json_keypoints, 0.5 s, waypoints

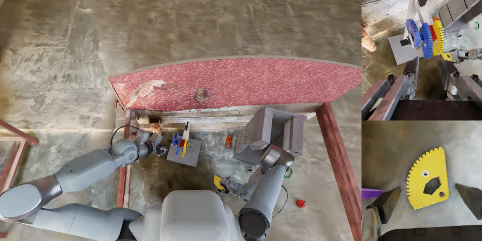R 240 -256 20, 28 32 -90, 81 -59 4, 87. L 369 98 497, 29 -50 -82, -55 -78 29, 29. Camera 53 30 1549, 40 -1 -91, -1 -100 0
{"right": {"points": [206.6, -294.8, 128.6, 197.1, -224.7, 17.9, 283.3, -287.6, 22.2]}, "left": {"points": [334.2, 158.5, 595.0, 355.3, 79.3, 504.1, 382.0, 117.3, 490.1]}}

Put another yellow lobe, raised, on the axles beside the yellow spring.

{"right": {"points": [207.0, -293.0, 122.8, 196.4, -223.2, 11.9, 283.7, -285.7, 16.3]}, "left": {"points": [334.1, 158.5, 595.0, 355.2, 79.1, 504.1, 382.1, 117.5, 490.0]}}
